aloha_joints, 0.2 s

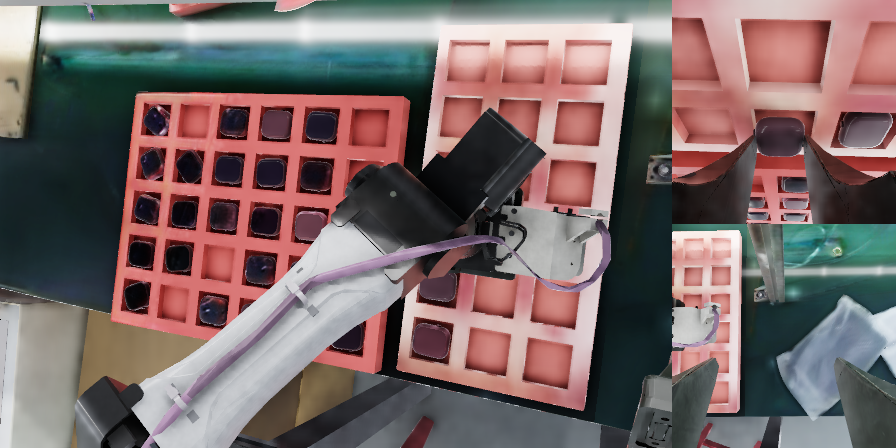R joints -17 58 74 -52 -14 -9, 269 -252 307, 82 -1 -57, -2 -100 -2, 87. L joints -36 122 94 -60 0 54, 336 -1 44, 3 -2 -100, -100 0 -3, 35. Camera 319 -169 723, 1 40 -92, 12 -91 -40
[-0.621, 2.133, 1.642, -1.045, 0.005, 0.946, 0.40, -0.301, 1.009, 1.286, -0.908, -0.240, -0.150, 1.00]

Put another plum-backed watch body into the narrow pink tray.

[-0.620, 2.155, 1.646, -1.053, 0.007, 0.940, 0.27, -0.301, 1.009, 1.286, -0.908, -0.240, -0.150, 1.00]
